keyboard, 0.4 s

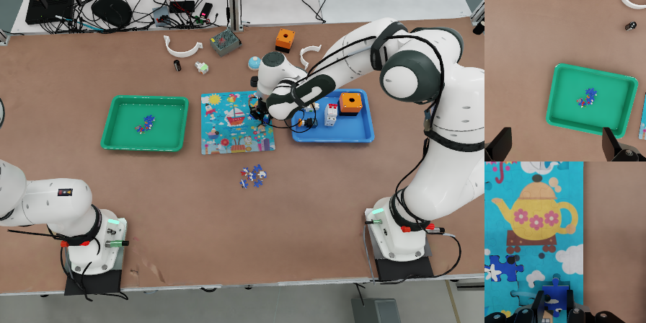R 83 1057 664, -1 100 0, 100 1 6, 26. L -513 570 743, -4 100 0, 99 4 14, 90. Camera 1076, -1 91 41, 100 1 0

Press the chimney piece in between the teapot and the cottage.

R> x10
